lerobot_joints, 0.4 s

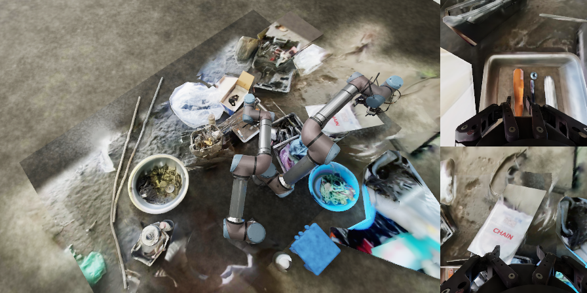R joints -179 -120 -43 -107 90 -176, -505 -689 400, 0 0 -100, -79 62 0, 87. L joints 41 -25 35 -108 -99 -137, 181 -692 50, -13 -16 -98, -79 61 0, 39. Camera 227 220 1683, 8 -33 -94, -97 -23 0
{"right_j1.pos": -179.0, "right_j2.pos": -119.9, "right_j3.pos": -42.8, "right_j4.pos": -106.7, "right_j5.pos": 89.7, "right_j6.pos": -176.2, "right_grip.pos": 99, "left_j1.pos": 41.4, "left_j2.pos": -24.9, "left_j3.pos": 34.5, "left_j4.pos": -108.4, "left_j5.pos": -98.7, "left_j6.pos": -136.9, "left_grip.pos": 44}

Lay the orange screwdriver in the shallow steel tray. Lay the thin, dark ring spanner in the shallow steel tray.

{"right_j1.pos": -179.0, "right_j2.pos": -119.9, "right_j3.pos": -42.8, "right_j4.pos": -106.7, "right_j5.pos": 89.7, "right_j6.pos": -176.2, "right_grip.pos": 100, "left_j1.pos": 42.0, "left_j2.pos": -29.7, "left_j3.pos": 24.1, "left_j4.pos": -95.6, "left_j5.pos": -98.7, "left_j6.pos": -136.2, "left_grip.pos": 94}
